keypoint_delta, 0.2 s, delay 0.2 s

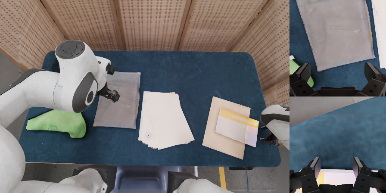R 614 824 109, 1 100 -1, -33 0 -95, 52. L -179 630 240, 0 100 0, 95 0 -32, 85. Camera 858, -1 93 36, 100 1 0

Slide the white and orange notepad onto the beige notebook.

R496512509501500505496501497 L500500500496500501504500499
